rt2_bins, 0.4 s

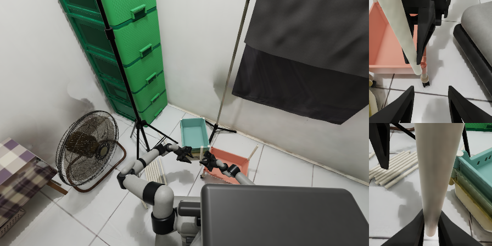R 405 -35 256, 35 79 -51, 91 -42 -3, 14. L 400 38 284, -28 -78 -56, -94 33 1, 39. Camera -116 65 1346, 62 2 -78, 4 -100 0

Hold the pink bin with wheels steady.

0 162 110 135 117 134 101 255 117 95 103 148 116 130 141
